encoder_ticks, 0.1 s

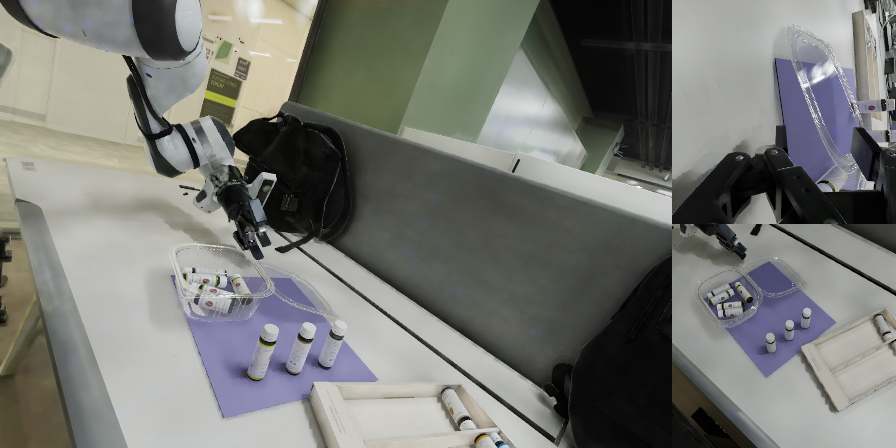R joints 43 80 -7 -46 -41 85 -118, 606 238 52, 10 -88 -46, -25 -47 85, 52. Camera 127 -320 345, 76 61 -24, 65 -68 34
2542,2959,1968,1521,1580,3019,710,52

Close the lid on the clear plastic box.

2535,2937,1967,1471,1575,3046,725,30
